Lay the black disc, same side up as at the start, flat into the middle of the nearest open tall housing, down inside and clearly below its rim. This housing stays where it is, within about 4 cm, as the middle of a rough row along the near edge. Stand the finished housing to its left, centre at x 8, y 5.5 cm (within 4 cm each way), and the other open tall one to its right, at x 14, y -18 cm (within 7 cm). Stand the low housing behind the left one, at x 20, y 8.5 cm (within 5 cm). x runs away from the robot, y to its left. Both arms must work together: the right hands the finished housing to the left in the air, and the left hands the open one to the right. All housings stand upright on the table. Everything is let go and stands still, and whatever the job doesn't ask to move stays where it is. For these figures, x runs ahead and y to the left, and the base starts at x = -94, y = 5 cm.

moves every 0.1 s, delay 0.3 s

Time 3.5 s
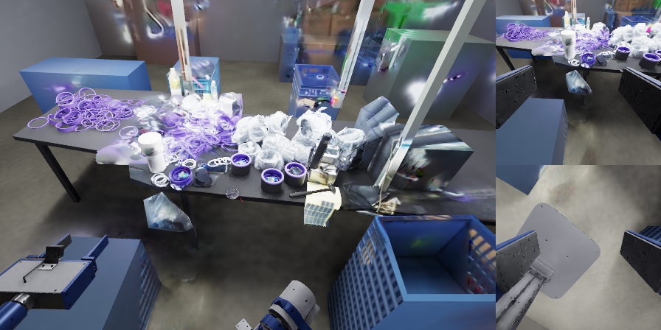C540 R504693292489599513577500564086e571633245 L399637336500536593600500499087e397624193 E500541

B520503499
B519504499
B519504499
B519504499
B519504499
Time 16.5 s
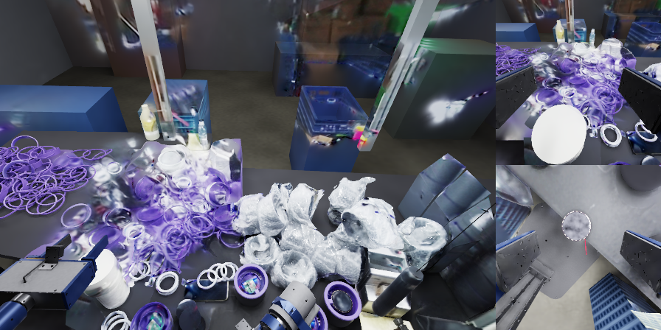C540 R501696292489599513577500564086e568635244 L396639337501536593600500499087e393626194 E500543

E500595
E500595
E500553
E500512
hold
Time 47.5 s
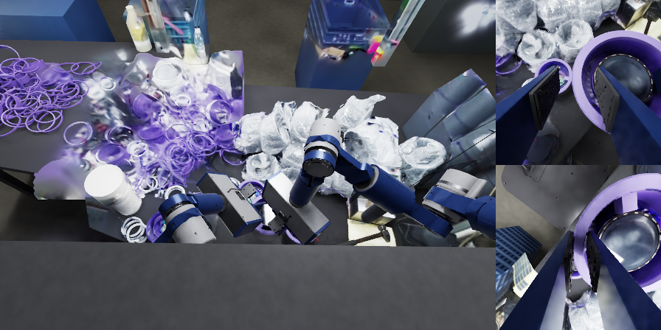C559 R527661296494600494439501579012e597609290 L511658316549579537561500421036e432630239 E500560

L501502501
Le504498494
Le505498494
hold
hold
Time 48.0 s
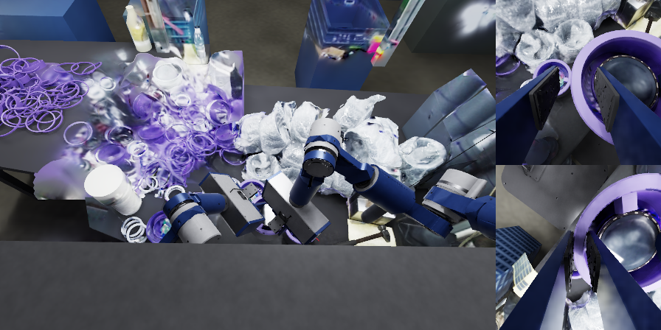C559 R527661296494600494439501579012e597609290 L512659317549579537561500421035e435629236 E500560

hold
L500500500500499500465
L500500500500499500465
L500500500500500500487
L500500500500500500488
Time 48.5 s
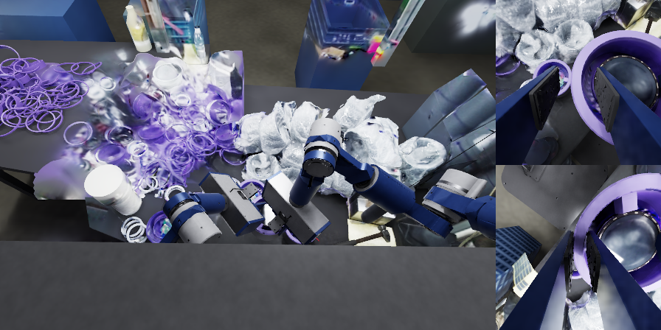C559 R527661296494600494440501580012e597609290 L512659317549579537562499421014e437628235 E500560

L500500500500500500488
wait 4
R500500499500500500521
R500500500500500500521
R500500500500500500510
hold
hold
hold
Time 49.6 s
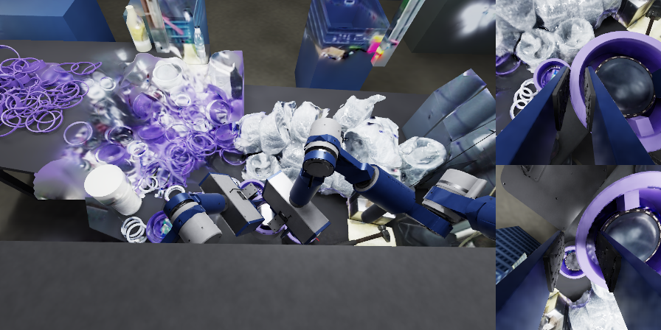C559 R527660296494600494440501580031e596608290 L512660317548579537562500421014e437628235 E500560

R501490501
R501480501
R507476504
R513475506
R522476510
R529478513
R533479514
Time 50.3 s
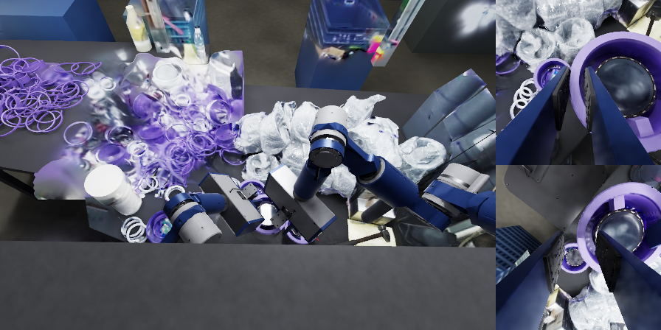C559 R529651297494600494439501579031e598606293 L512660317548579537562500421014e437628235 E500560

R533479514
R520488509
R506496503
hold
hold
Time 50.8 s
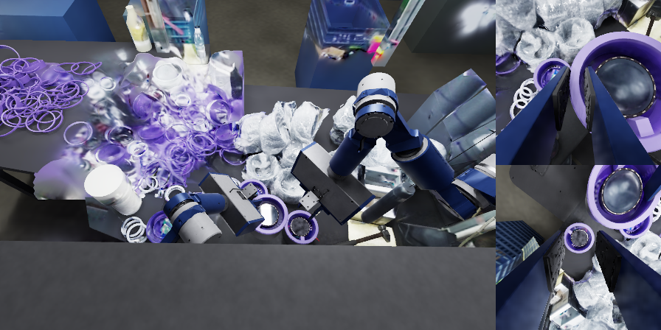C559 R544641304494600495440501580031e607601296 L512660317548579537562500421014e437628235 E500560

hold
L500504500500499500490e498501499
L500515502500495501490e494502499
L499529504500492502490e489504499
L498541504500490502490e485505498
L497548502501489501490e482506498
L496552498501490500490e480506498
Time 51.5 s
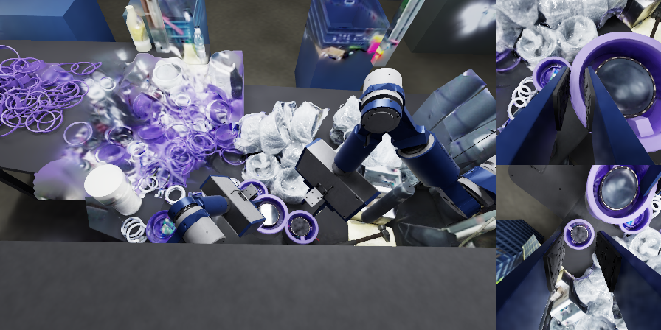C559 R544640304494600495440501580031e608600296 L512666318545580540567500426014e434629234 E500560

L495551493501492500490e481505499
L496546491501494500490e483504499
L496536491500496499490e487503500
L497522494e491502499
L499508498e497501499
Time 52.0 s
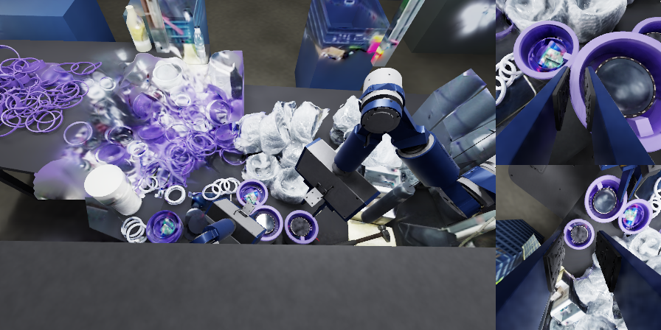C559 R544640304494600495440501580031e608600296 L510692316537580548579500439014e426631234 E500560

hold
hold
hold
hold
L499502500
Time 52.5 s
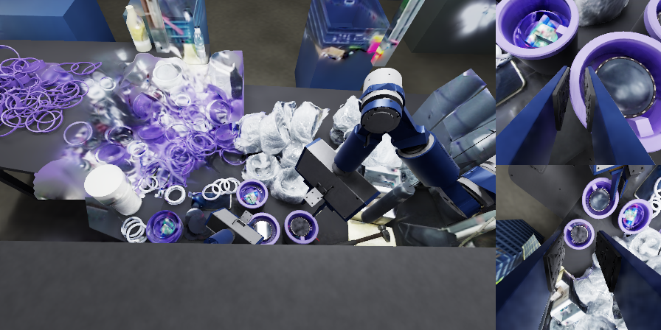C559 R544640304494600495440501580031e608600296 L509698314536580548580500440014e423632233 E500560

L499505500
L499506500e509498488
L499504500e512497485
L501503499
L500503500
L500503500
L500503500e508497491
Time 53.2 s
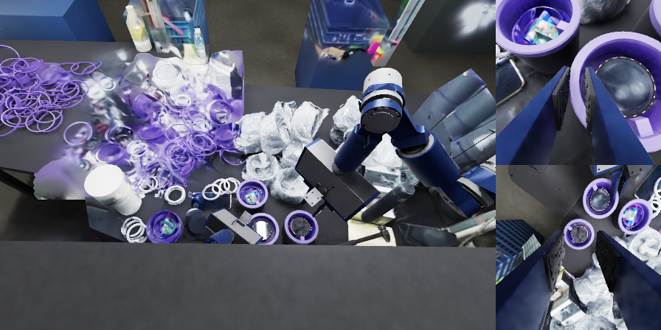C559 R544640304494600495440501580031e608600296 L509700314537579549580500440014e426631230 E500560

L500503500e509497490
L501502499
L500502500
L500503500
L500500500
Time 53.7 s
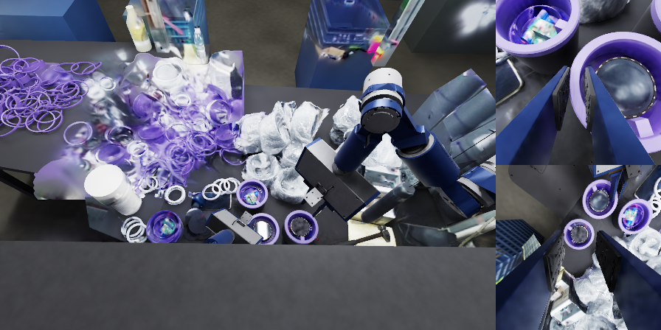C559 R544640304494600495440501580031e608600296 L509701315537579549580500440014e428630228 E500560

L500500500
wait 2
L500501499500500500521
L500501499500500500521
L500500500500500500511
hold
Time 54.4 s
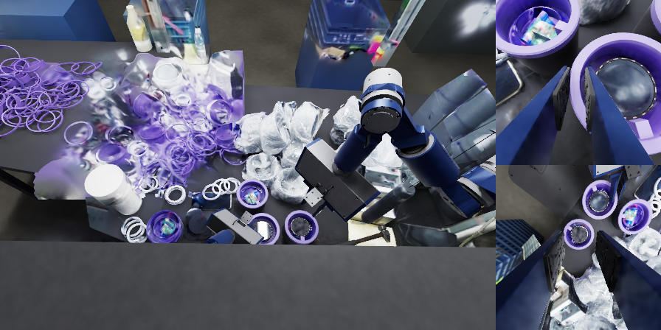C559 R544640304494600495440501580031e608600296 L510701315537579549580500440023e428630228 E500560

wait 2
L500490500
L500480500
L497474505
L494473509
L497484507e507498496
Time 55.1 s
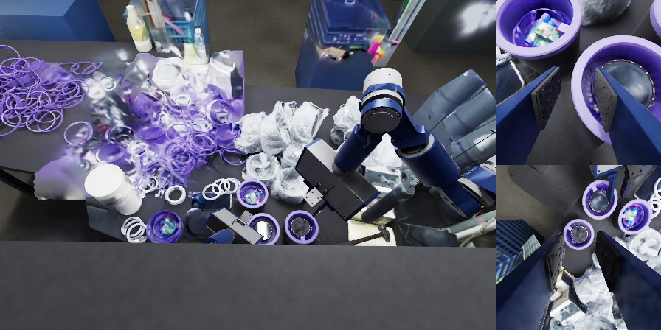C559 R544640304494600495440501580031e608600296 L509697315537579549580500440033e429630227 E500560

L499496502e507497494
hold
hold
hold
hold
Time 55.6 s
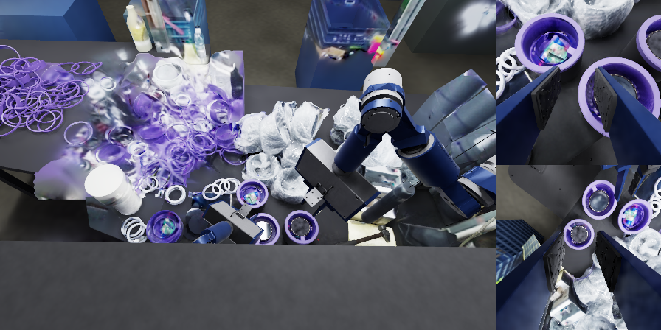C559 R544640304494600495440501580031e608600296 L509690317537579549580499440033e430630228 E500560

L500501503500499500500e500500504
L497503512499496500500e500501513
L493505524499491501500e501501524
L490505535500488501500e501501533
L487504541500486501500e500500537
L484501544501485501500e500498539
L483499542502486500500e500496535
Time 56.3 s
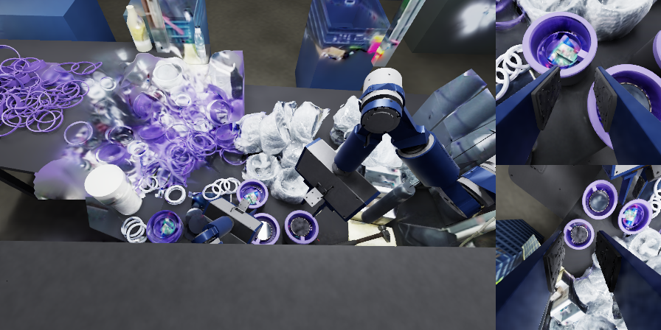C559 R544640304494600495440501580031e608600296 L506692325531580552587499450033e430630235 E500560

L485497535502489500500e500496528
L491498522501493501500e501497518
L497498509e501498508
L499499502
hold
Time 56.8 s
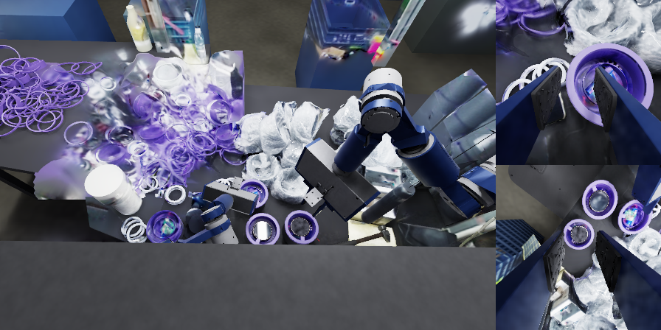C559 R544640304494600495440501580031e608600296 L499693344518579558596500470033e430629249 E500560

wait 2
L500504501
L499508503501500499500
L499506502
L499506501
L499508500e505499495
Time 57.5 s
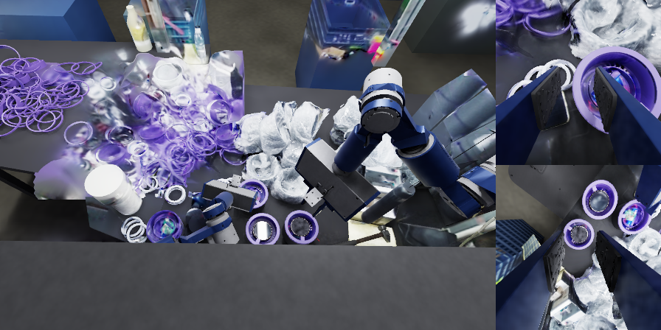C559 R544640304494600495440501580031e608600296 L499694344518579559596500471033e431629251 E500560

L500508500e506499495
L501507500
L500506500
L500505500
L500505500
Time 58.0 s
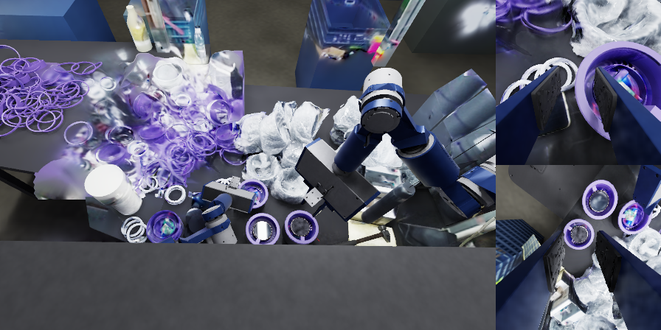C559 R544640304494600495440501580031e608600296 L498698345518579559596500471033e431629250 E500560

L500503500
L500502501
L500503501
L500502500
hold
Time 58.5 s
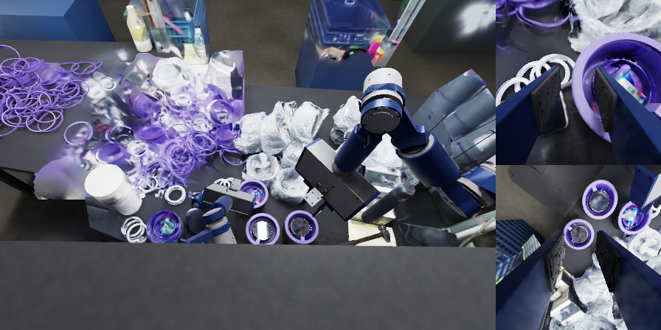C559 R544640304494600495440501580031e608600296 L498700344518579559596500471033e431629250 E500560

hold
hold
L500500500500500500467
L500500500500500500467
L500500500500500500488
L500500500500500500489
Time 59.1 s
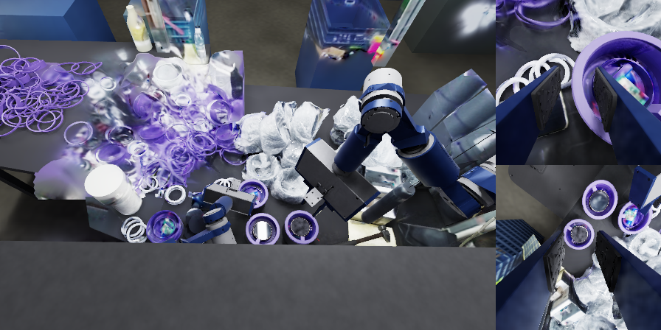C559 R544640304494600495440501580031e608600296 L498701344518579559596500471012e431629251 E500560

L500500500500500500489
L501490500
L502481499500501500490
L506467500500506500490
L508457501500509500490
L510454500499510499490
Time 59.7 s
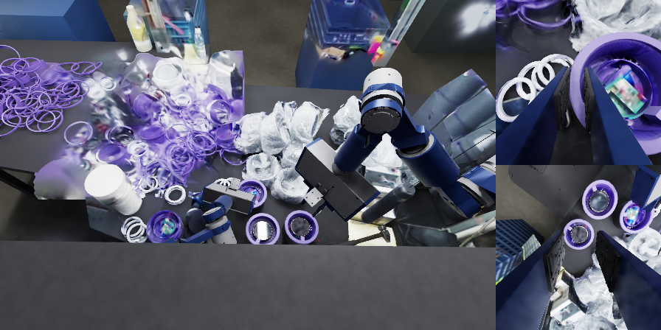C559 R544640304494600495440501580031e608600296 L498697345518579559596501471013e431629251 E500560

L510455500500511499490
L515466495500514499490e502499503
L519477490500517500490e504499501
L522483486499517499490
L521484487499517499490
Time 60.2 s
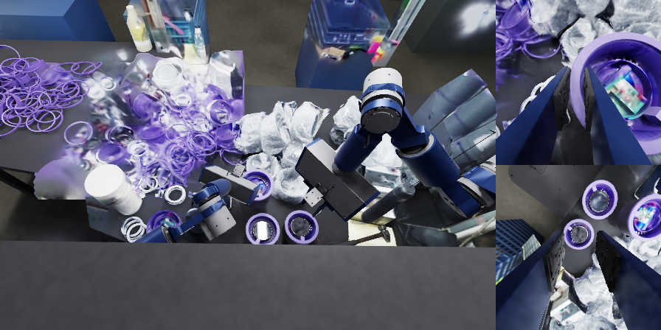C559 R544640304494600495440501580031e608600296 L504675344530579554587501450013e429628254 E500560

L522484487500518500490
L521485487500518500490e505496508
L521484487500517500490e509495507
L522484487500516499490
L522484487500517499490
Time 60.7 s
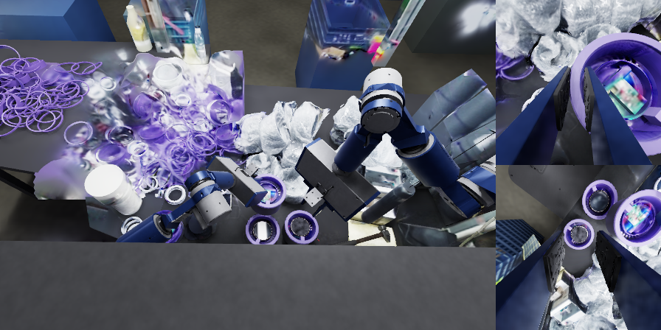C559 R544640304494600495440501580031e608600296 L515667336546579540565501424013e429627259 E500560

L522484487500518500490
L512490493500510500490e508495507
L503496499e507499497
hold
hold
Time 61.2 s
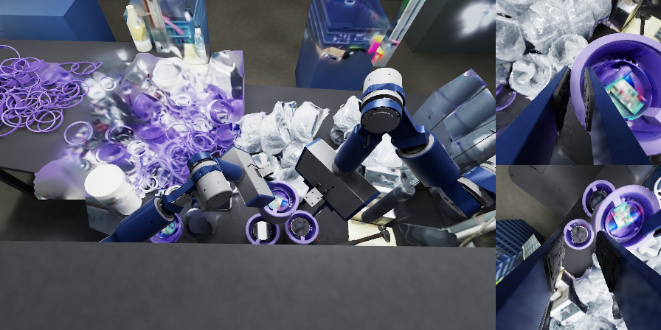C559 R544640304494600495440501580031e608600296 L525659330556579526542500409013e431624265 E500560

hold
hold
R490512504500507501500e495507496
R474534511500519501500e485518488
R473539511500521500500e482520487
R486520504500510500500e490510493
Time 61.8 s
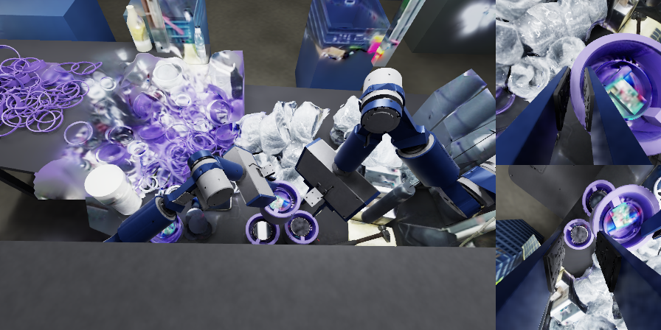C559 R542642305493600496442499582031e607601295 L525660330556579526542500409013e433624265 E500560

R497505500
hold
hold
hold
R498503500
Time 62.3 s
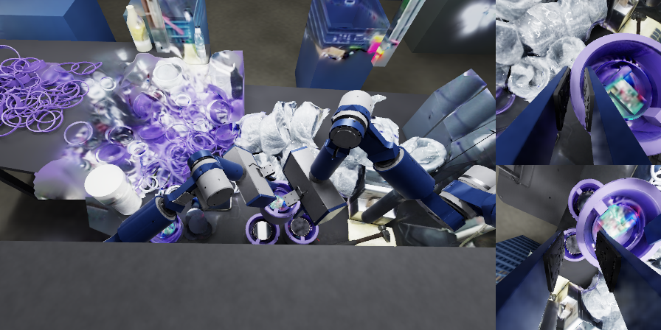C559 R536653307492600496459501591031e603606292 L525660330556579526542500409013e433624265 E500560

R497506499
R497507499
R498507499
R499505499
R499505499
R499505500
R500505500
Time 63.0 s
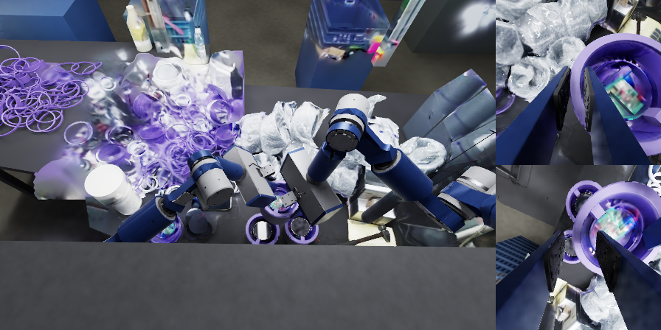C559 R534655307492600497459499591031e602607291 L525660330556579526542500409013e433624265 E500560

R500504499
R500504499
R500504500
R500503500
R500503500
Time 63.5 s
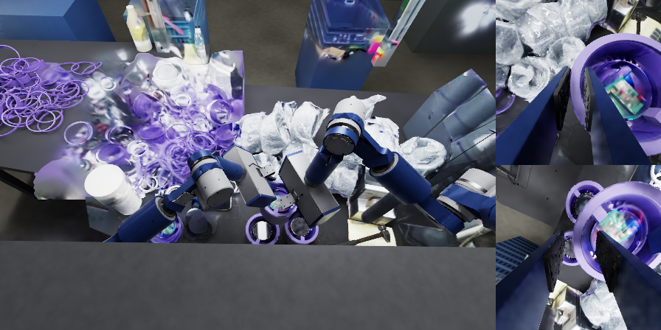C559 R534657307491600497459499591031e602607290 L525660330556579526542500409013e433624265 E500560

R500503500
R500503500
R500503500
R500502500
R500502500
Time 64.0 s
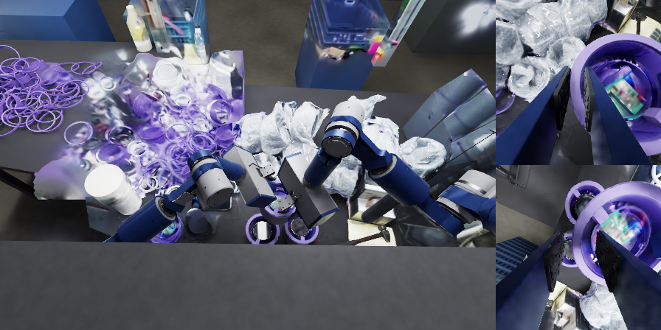C559 R533658307491600497459499591031e602608290 L525660330556579526542500409013e433624265 E500560

R500503500
R500503500
hold
R500501500
R500502500
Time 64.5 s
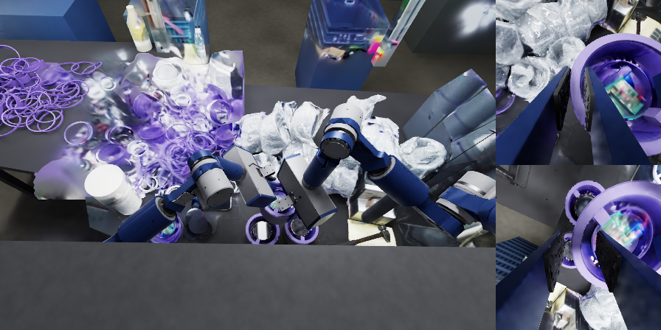C559 R533659307491600497459499591031e603608289 L525660330556579526542500409013e433624265 E500560

R500503500
hold
hold
hold
hold
